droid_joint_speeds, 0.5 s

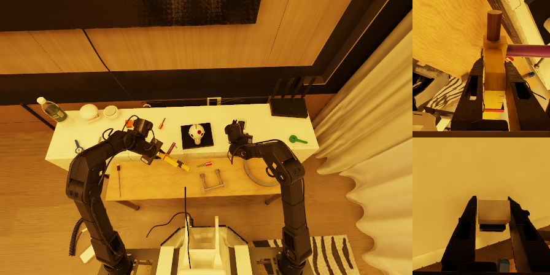R joints 29 111 -75 -15 -47 14, 494 -198 96, 70 -32 -64, -26 -95 19, 28. L joints -20 94 -85 41 -8 -73, 372 183 145, 13 -37 -92, 81 -50 31, 18. Camera 34 -14 982, 45 0 -89, -1 -100 0

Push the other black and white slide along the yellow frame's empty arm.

[0.27, -0.07, 0.09, -0.01, 0.03, -0.26, 1.00, 0.00, 0.00, 0.00, 0.00, 0.00, 0.00, 1.00]
